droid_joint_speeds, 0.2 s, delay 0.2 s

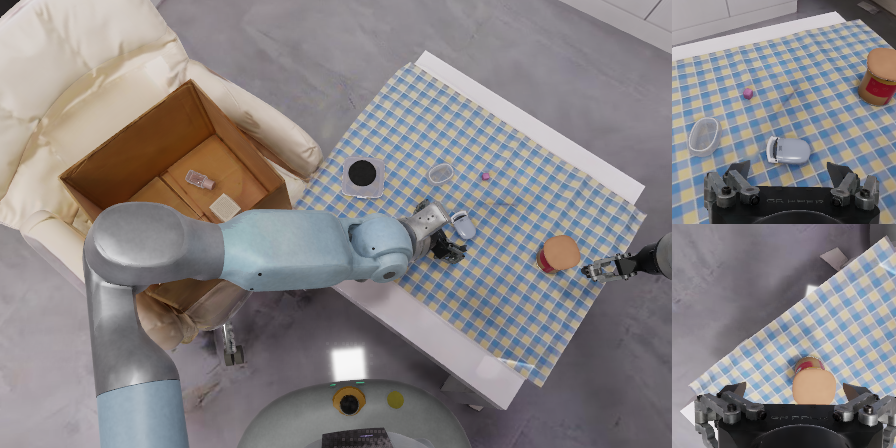R joints -71 -51 -4 114 -64 23 17, 324 -474 150, 17 2 -99, -18 98 -1, 103. L joints 150 83 -94 -93 -103 21 -22, 440 -238 55, 27 -58 -77, -91 -41 -1, 84. Camera 171 18 1075, 28 -3 -96, -10 -99 0

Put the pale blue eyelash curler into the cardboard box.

[0.00, 0.00, 0.00, 0.00, 0.00, 0.00, 0.00, 0.00, 0.05, 0.02, -0.01, 0.05, -0.02, -0.01, 0.01, 0.19]
